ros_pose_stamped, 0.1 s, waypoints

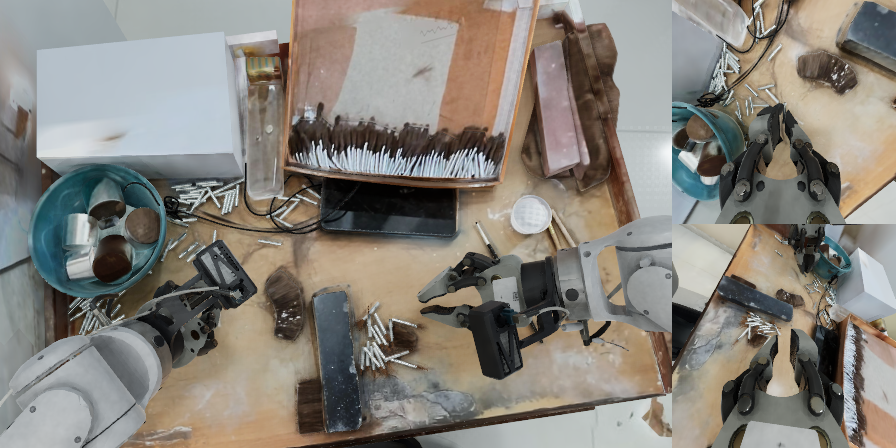R 304 -77 92, 2 90 -43, 92 16 37, 16. L 339 173 43, 45 -36 -82, -83 -52 -23, 1. Camera 221 35 837, 24 -2 -97, -10 -99 0
right_pose: {position: {x: 0.3037, y: -0.0771, z: 0.0922}, orientation: {x: -0.467, y: -0.705, z: -0.451, w: 0.285}}
right_gripper: {position: 0.0159}
left_pose: {position: {x: 0.3386, y: 0.1733, z: 0.0429}, orientation: {x: 0.818, y: -0.490, z: 0.297, w: 0.040}}
left_gripper: {position: 0.0009}

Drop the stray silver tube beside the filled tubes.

right_pose: {position: {x: 0.3160, y: -0.0232, z: 0.1116}, orientation: {x: -0.432, y: -0.710, z: -0.465, w: 0.305}}
right_gripper: {position: 0.0155}
left_pose: {position: {x: 0.3188, y: 0.1350, z: 0.0715}, orientation: {x: 0.742, y: -0.533, z: 0.401, w: 0.064}}
left_gripper: {position: 0.0000}
